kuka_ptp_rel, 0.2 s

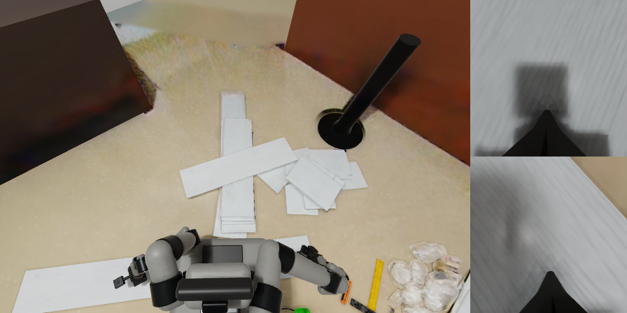R joints 15 72 -38 -50 25 -60 -36, 128 -437 20, 34 58 -74, 87 -50 1, 0. L joints -16 -21 120 -90 -4 35 7, 19 478 20, -24 45 -86, 87 49 1, 0. Camera 34 -36 1331, 49 -3 -87, -2 -100 2

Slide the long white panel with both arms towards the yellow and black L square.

R: PTP_REL {A1 0.08, A2 0.04, A3 0.45, A4 0.53, A5 1.92, A6 0.75, A7 -1.24}
L: PTP_REL {A1 -0.20, A2 -0.87, A3 0.56, A4 -1.01, A5 0.99, A6 0.82, A7 0.36}
